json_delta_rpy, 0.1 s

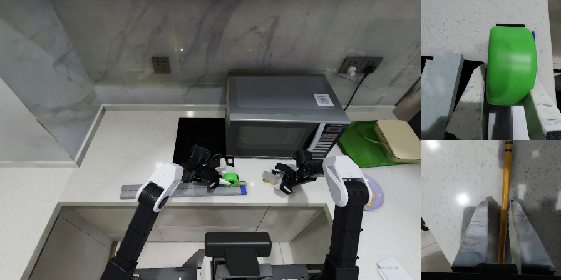R 397 -250 15, 23 42 -88, 88 -47 0, 22. L 396 -20 65, 2 -86 -51, -100 -3 1, 34. Camera -62 58 885, 64 -1 -77, -1 -100 0

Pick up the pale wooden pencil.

{"right": {"position": {"x": -1.8, "y": -2.7, "z": 7.4}, "rotation": {"roll": -5.0, "pitch": 2.8, "yaw": 0.0}, "grip": 0.24}, "left": {"grip": 0.00}}
